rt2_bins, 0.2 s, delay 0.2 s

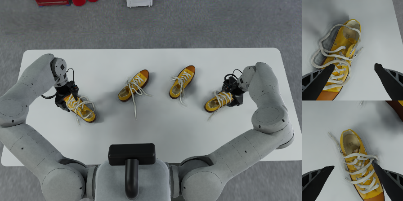R 401 -459 107, -5 21 -98, 99 17 -1, 82. L 377 341 107, -37 -7 -93, -89 31 33, 82. Camera 14 -42 1157, 34 -2 -94, -2 -100 2

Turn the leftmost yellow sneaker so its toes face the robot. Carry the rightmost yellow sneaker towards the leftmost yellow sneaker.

0 131 127 127 122 125 141 0 129 126 126 127 114 117 0
